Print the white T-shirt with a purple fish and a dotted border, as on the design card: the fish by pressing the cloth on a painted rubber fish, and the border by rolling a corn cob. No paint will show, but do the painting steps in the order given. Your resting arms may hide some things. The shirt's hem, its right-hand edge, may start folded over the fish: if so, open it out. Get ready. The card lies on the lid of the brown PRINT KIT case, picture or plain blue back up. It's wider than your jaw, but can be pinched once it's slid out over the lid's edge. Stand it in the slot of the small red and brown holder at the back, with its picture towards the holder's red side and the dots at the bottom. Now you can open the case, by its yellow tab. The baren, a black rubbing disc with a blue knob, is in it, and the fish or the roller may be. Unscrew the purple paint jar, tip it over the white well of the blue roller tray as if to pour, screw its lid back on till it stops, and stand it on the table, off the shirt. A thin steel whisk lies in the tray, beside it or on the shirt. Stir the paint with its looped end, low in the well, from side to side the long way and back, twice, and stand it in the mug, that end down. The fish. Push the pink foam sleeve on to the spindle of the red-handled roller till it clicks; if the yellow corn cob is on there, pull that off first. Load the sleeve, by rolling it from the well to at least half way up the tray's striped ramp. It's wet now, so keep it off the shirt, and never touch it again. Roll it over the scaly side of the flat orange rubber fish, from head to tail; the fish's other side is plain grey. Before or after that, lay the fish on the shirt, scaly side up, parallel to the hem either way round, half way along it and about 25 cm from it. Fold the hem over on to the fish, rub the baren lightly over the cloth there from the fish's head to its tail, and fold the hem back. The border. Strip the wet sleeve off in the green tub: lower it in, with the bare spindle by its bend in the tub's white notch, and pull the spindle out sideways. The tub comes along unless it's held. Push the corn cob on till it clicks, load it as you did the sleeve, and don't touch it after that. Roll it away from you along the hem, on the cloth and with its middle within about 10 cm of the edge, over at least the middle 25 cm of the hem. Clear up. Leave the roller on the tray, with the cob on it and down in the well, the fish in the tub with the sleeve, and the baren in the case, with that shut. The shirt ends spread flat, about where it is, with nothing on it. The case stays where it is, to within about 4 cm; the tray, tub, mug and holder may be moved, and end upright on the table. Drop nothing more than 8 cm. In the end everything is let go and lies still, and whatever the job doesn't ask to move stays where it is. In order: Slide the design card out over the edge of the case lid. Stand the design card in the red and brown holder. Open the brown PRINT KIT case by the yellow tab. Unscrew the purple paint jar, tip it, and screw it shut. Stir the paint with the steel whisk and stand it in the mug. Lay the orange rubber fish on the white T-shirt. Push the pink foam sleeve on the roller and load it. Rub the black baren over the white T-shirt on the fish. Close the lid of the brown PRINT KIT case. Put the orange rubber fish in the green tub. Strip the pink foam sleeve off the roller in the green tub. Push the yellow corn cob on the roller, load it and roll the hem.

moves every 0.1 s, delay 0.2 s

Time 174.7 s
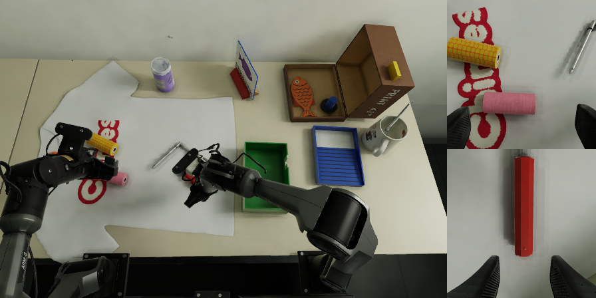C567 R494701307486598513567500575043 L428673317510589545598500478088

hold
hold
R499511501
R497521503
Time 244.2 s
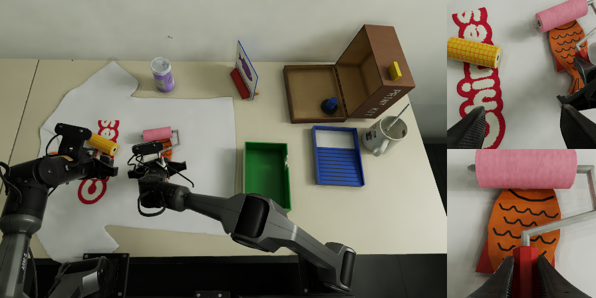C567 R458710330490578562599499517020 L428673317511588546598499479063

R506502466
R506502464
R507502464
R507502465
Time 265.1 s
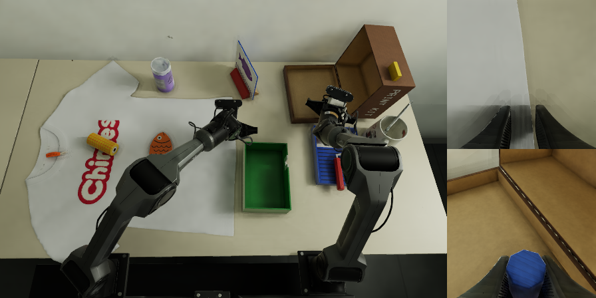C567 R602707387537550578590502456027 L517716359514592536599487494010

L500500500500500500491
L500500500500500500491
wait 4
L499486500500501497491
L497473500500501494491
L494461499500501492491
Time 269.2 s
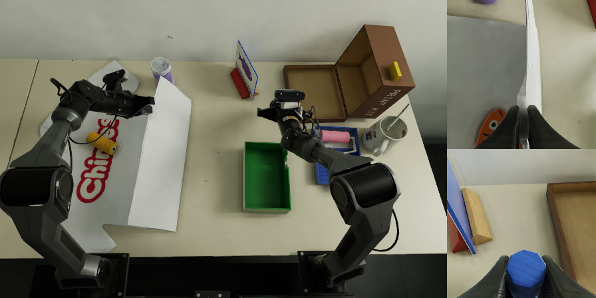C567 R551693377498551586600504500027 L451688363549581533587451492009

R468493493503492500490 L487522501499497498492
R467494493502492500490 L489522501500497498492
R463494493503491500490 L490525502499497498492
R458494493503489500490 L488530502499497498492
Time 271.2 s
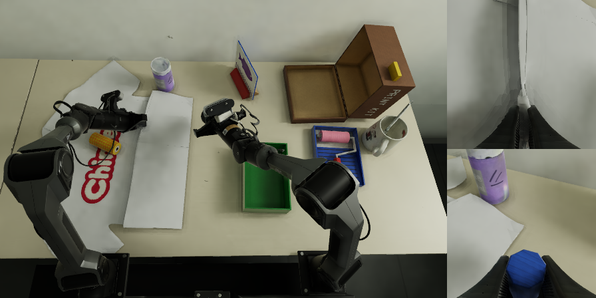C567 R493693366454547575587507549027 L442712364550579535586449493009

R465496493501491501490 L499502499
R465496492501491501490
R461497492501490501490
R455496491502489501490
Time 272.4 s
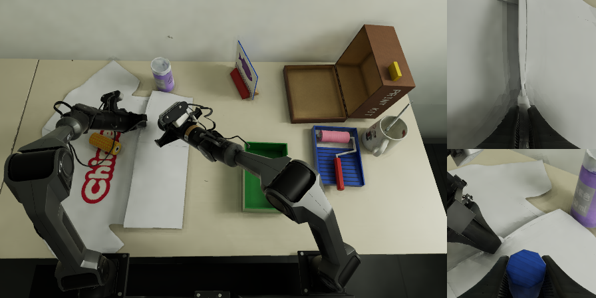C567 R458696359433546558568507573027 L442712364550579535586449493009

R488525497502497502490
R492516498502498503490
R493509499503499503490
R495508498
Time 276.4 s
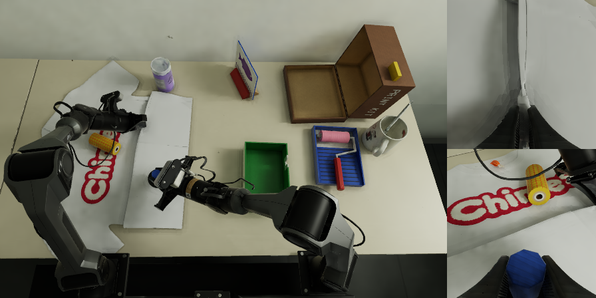C567 R457694314419545539546505589027 L442712364550579535586449494009

R503485503
R503488503
R503488503
R503488503
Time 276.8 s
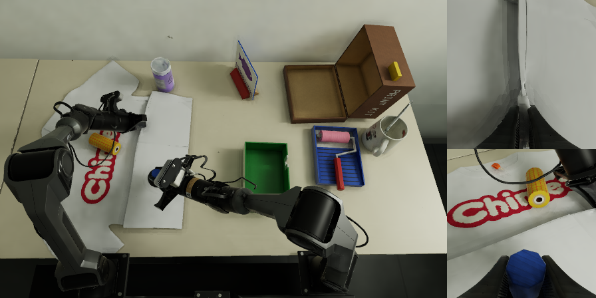C567 R458693314419545539546505589027 L442712364550579535586449494009

R502487503
R501490503
R501494502
R500497501
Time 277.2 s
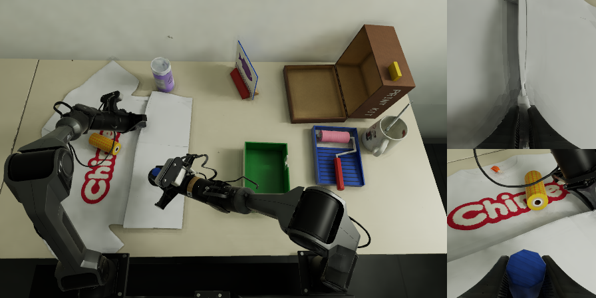C567 R458691314419543539546506589027 L442712364550579535586449494009

hold
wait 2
R510494508500503499490
R521489517500506499490
R530486524500509499490
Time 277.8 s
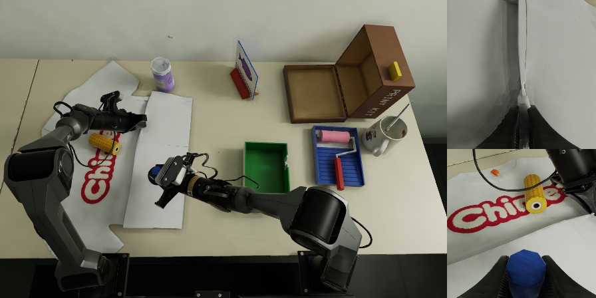C567 R459690315419543540546506589027 L442712364550579535586449494009

R534487527499510499490
R535489527499511499490
R525494518499508499490
R526495518499508499490
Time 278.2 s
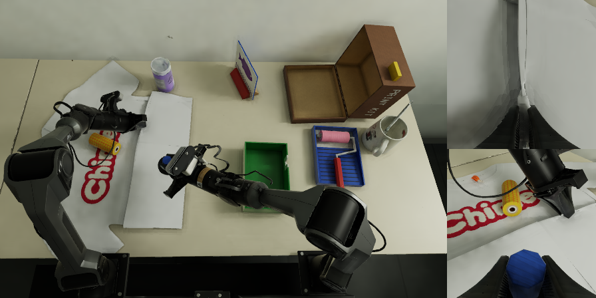C567 R469684323423543547555505584027 L442712364550579535586449494009

R530495519499508499490
R537494523498510498490
R527496517499507499490
R528498516498508499490 L502492499
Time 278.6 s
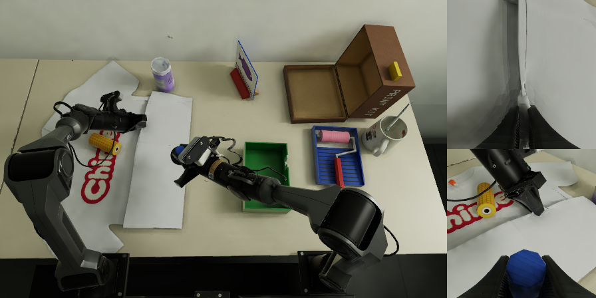C567 R478682330428543554562505578027 L442712364550579535586449494009

R531499517498509499490 L504483499
R538499521498511499490 L505476499
R528499516499509499490 L503478500
R529501516499509499490 L508471500
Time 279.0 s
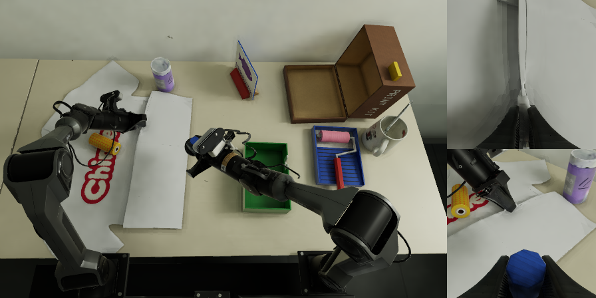C567 R488680336434544560569505572027 L442711364549580535586450494009

R532501517499509499490 L513462500
R539502520499510499490 L518454500
R529502514499508499490 L516460500
R529502514498508499490 L520461500500500497492
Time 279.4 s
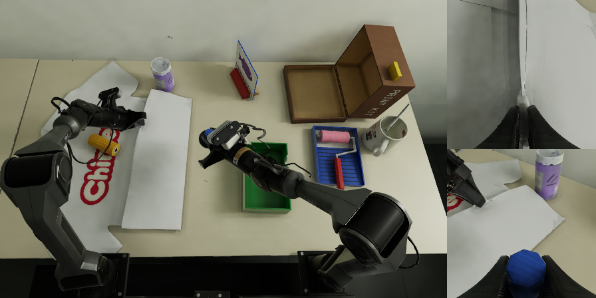C567 R498679342440545567576505565027 L443705363547581535587452494009

R532502515498508499490 L524460499500500497492
R539503519498510499490 L528456499500501497492
R529503513499507500490 L524463498500501497492
R529503512499507499490 L525464497500500497492
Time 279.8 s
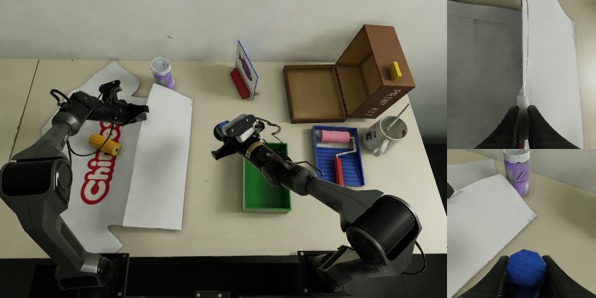C567 R509679347447546572582505557027 L447696363547581534587452495009

R531502514499508499490 L528464497501500497492
R538501518499509499490 L533460496501500497492
R528502513499507499490 L527466497501501496492
R528503513499507499490 L529468496500500496492
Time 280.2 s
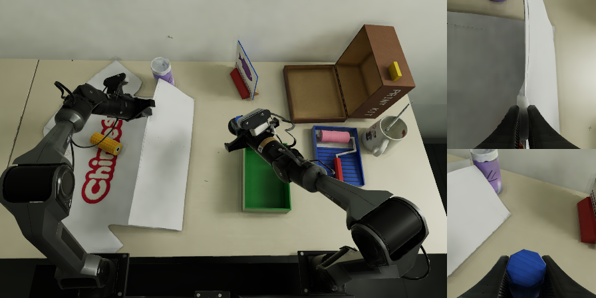C567 R520679353455546576587505549027 L453689363547581534588452494009

R531504514499508499490 L532469496500500497492
R539504518499509499490 L537467495
R528503513499507499490 L530472495
R528504513499507499490 L531475495
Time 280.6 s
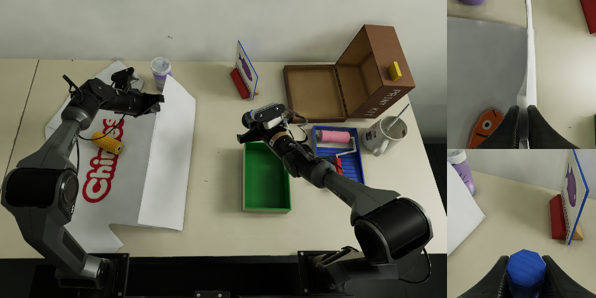C567 R530679358462546580591505540027 L461683363547581534587451494009

R531504515499508499490 L533477495501500499492
R539504519498510499490 L539476495
R528504515498507499490 L531480495
R527504516499507499490 L532485494500500500492
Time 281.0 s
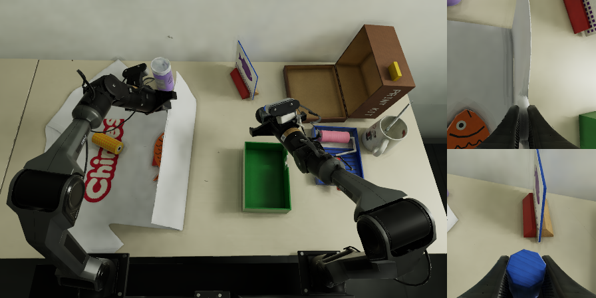C567 R542680363471547583595504530027 L472679362547581534588452494009

R530505517499508499490 L533488495
R538506520499510499490 L539489496500499501492
R528505516499507500490 L530490497
R528506516499507499490 L530494497501499501492
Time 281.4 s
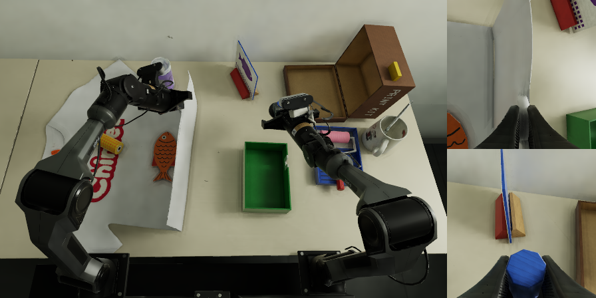C567 R551680367478547585597504523027 L480678361545583534588454494009

R531507517498508499490 L531498498501500502492
R538507519498509499490 L537501498501500502492
R529506515498507500490 L528500498
R530507514499507500490 L525504499501500503492
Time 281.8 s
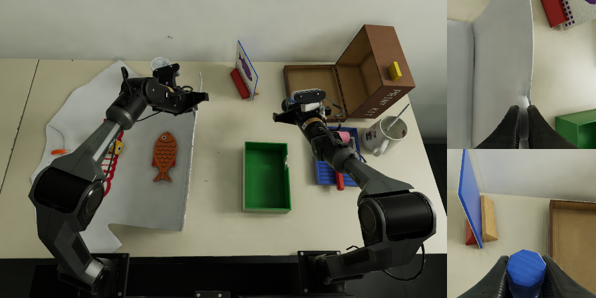C567 R562681372486548587599504514027 L490679361543584533590456494009

R532508515499508500490 L526508499501500504492
R539509518499509499490 L530512499502500505492
R529506514499507499490 L522509500502500504492
R529507514499507499490 L519513500502501505492
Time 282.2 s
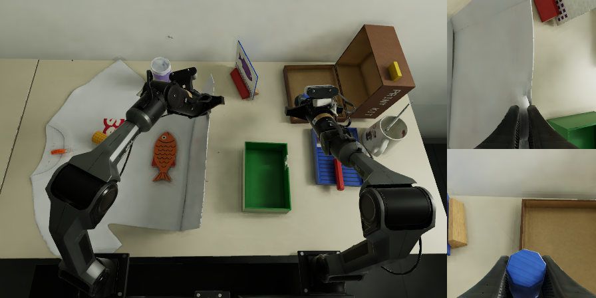C567 R573683376494549587600504505027 L499682360540585534591459495009

R533509515499508499490 L520517500502502506492
R540510517499510500490 L522521500502502507492
R531509513499508500490 L515516501502502506492
R531509513499508500490 L512518502502502507492
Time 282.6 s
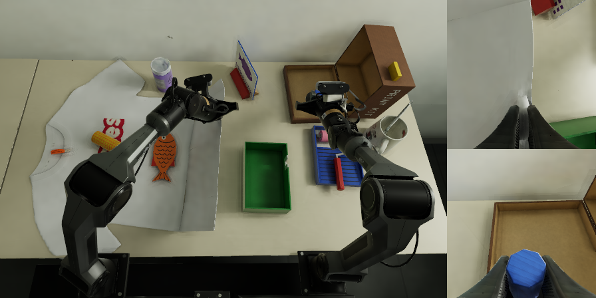C567 R583685380502549587600502497027 L508688359536587534593463496009

R534509514499509500490 L511521503502502508492
R541510516499510500490 L513525503502502509492
R531509512499508500490 L508518504502502507492
R522519510499506500490 L506521504503503508492
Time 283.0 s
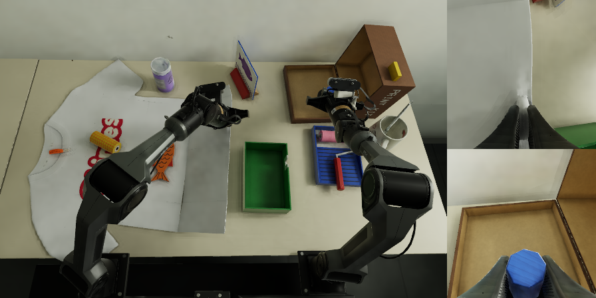C567 R594687384510549586599502488027 L514697358530589534595469497009

R514526508499504500490 L506522505503503509492
R512529507499503500490 L507522505503503509492
R510521506 L506514505503504507492
R507510506 L503508505504504506492
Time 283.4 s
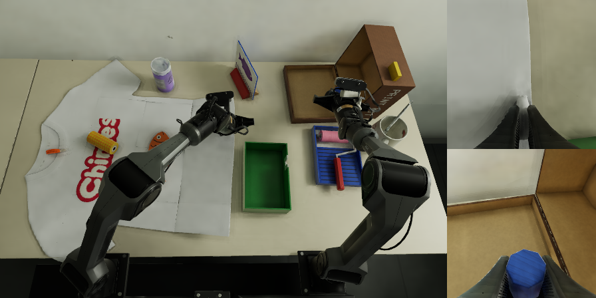C567 R600694386514551585598501483027 L516708357523592533597476498009

R504502506 L502503506505504505492
R503499505 L503500507505504504492
R502499505 L503498508505504503492
R502500504 L503499507504504503492
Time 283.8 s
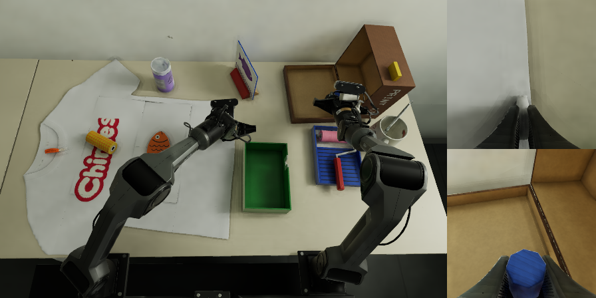C567 R601697386515551584598501482027 L517714357517593533598482498009

R501501503 L503501505503505503492
R501500502 L503502504503505503492
L503503503502504503492
L502504503502504503492
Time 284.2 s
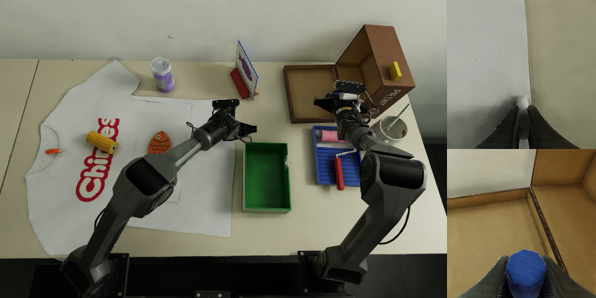C567 R601697387515551585598501482027 L517715358516592535599484498009

L502502503502504503492
L501501502501504502492
L500500501501504502492
L500499501501504502492
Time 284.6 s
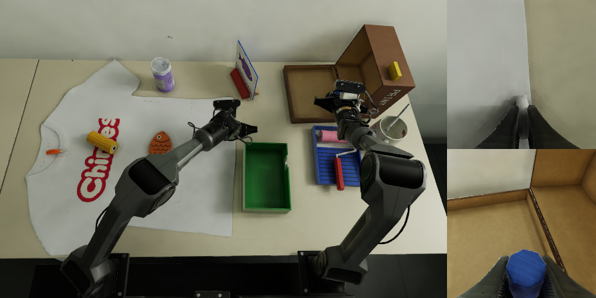C567 R601696388515550585598501482027 L517716359515592536599485497009

L501499501501504502492
R500510499 L500499501501504502518
R500519499 L500499501501503502518
R500524499 L499486497500501501513
R499525498 L496476493499497499500
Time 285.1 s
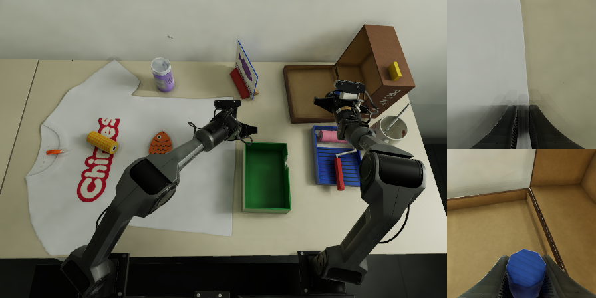C567 R601698388515550585598501482027 L518716359515592536599488490024

R499521497 L489465489499496498500
R499519497 L484455486500496498500
R499513497 L489458491502496496500
R499508497 L482465490502497496500
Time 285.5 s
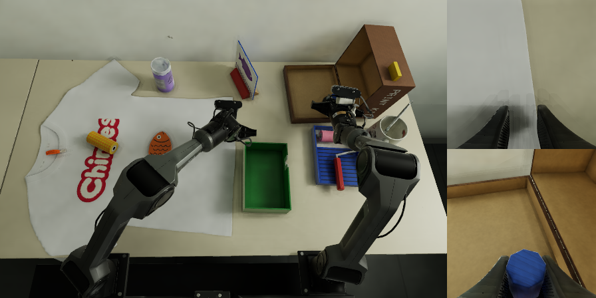C567 R602705388515550585598501481027 L514712355512593534599491490025

R499505496 L473472488502497497500
R499504496 L466473486503498497500
R499503497 L465471487504498497500
R499502498 L466470488504498496500
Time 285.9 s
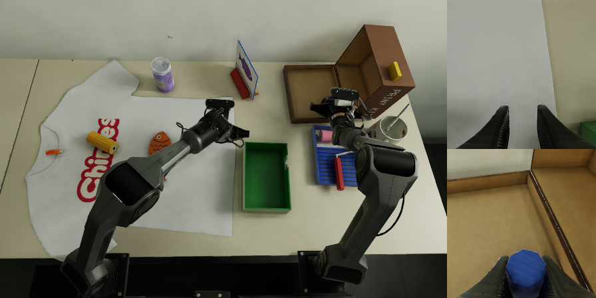C567 R602706388515550585598501481027 L506705350511594534599493489025

L466471488504498496500
L466473487504498496500
L465474486504498496500
L466474486505498496500
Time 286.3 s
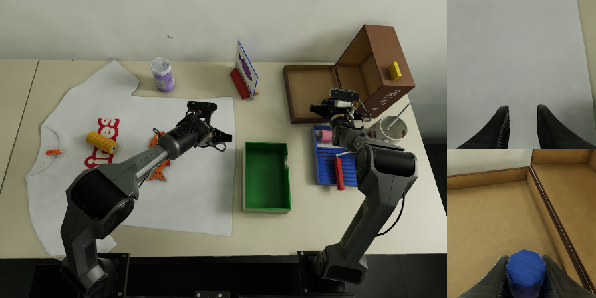C567 R601707387515550585598501481027 L493700345510593535599494487025

L466474486505498496500
L466474486504498496500
L465475487504498497500
L465476486504498497500
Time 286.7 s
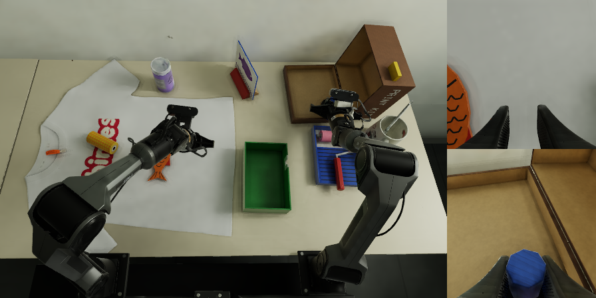C567 R601707387515550585598501481027 L480695339510592537599496484025

L466476485504498496500
L467477484504498495500
L467477484504498495500
L466477484504497496500
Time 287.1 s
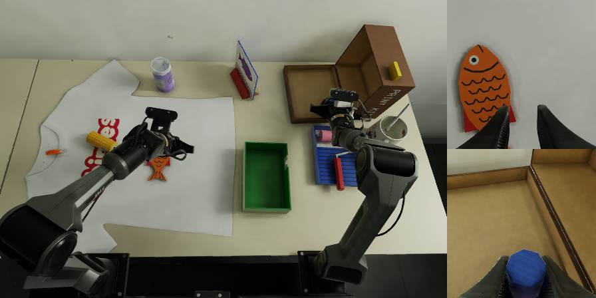C567 R601707387515550585598501481027 L465689333509592539598499481025

L466478484504497496500
L465479483503497496500
L465480482502498496500
L465480481502498497500
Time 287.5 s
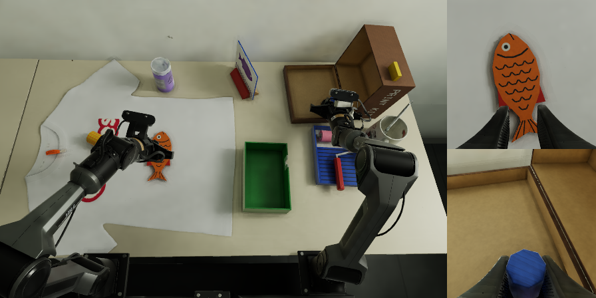C567 R601707387515550585598501481027 L452684329509591541598500479025

L466480481502498497500
L467481481503498497500
L471483483503498496500
L479486487502498496500
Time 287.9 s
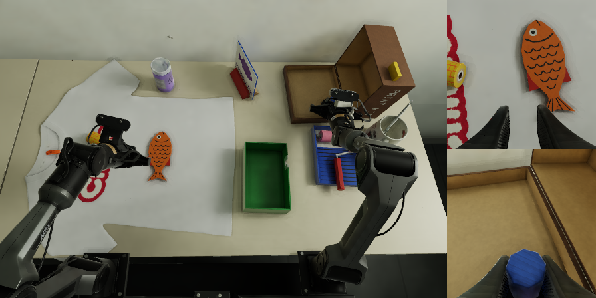C567 R601707387515550585598501481027 L441680324508590542597501478025

L484487489502497496500
L487488491502497496500
L490488492503497496500
L492489493503497496500
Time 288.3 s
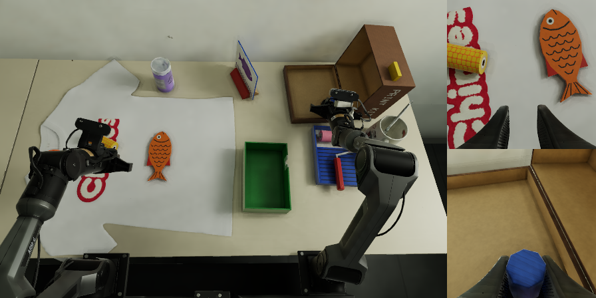C567 R601707387515550585598501481027 L433677320509590542597502476025

L495490494502496496500
L496491495502496496500
L497491495502496495500
L497490496503496495500
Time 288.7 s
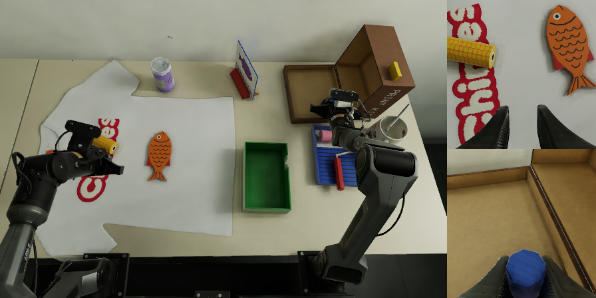C567 R601707387515550585598501481027 L429676318508590542597502475025

L497490496503496496500
L500491497503496496500
L502492498503496496500
L504493499503496495500
